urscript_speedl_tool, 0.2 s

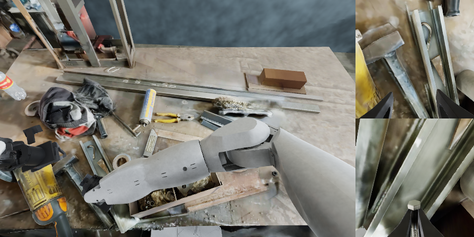R -252 740 110, -13 99 9, 43 -3 90, 8. L -441 621 215, 6 96 27, 92 -16 35, 50. Base. Head 0 58. Camera 807, 0 85 53, 100 0 0

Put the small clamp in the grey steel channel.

speedl(in_tool([-0.011, 0.006, 0.090, -0.05, 0.01, 0.00]), a=5) # right
rq_move(255) # right
speedl(in_tool([0.000, 0.000, 0.000, 0.00, 0.00, 0.00]), a=5) # left
rq_move(113) # left
set_base([0.000, 0.000, 0.00])
set_head([0.00, 0.00])
